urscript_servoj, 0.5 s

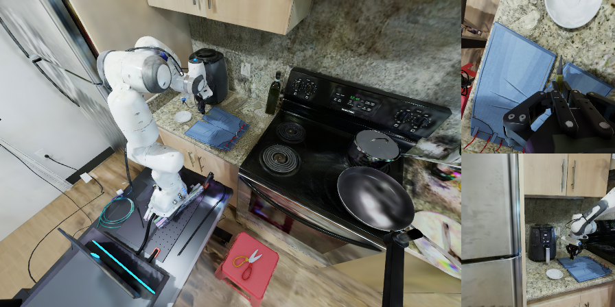R joints 5 1 5 -137 2 141 77, 501 97 102, 5 5 -100, 94 34 6, 14. Camera -260 -488 881, 54 27 -80, 44 -90 -1
servoj([0.0934, 0.0144, 0.0840, -2.3851, 0.0376, 2.4637, 1.3378])
rq_move(216)

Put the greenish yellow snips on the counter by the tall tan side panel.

servoj([0.5014, 0.2262, 0.0765, -2.1689, 0.0942, 2.4932, 0.8067])
rq_move(255)
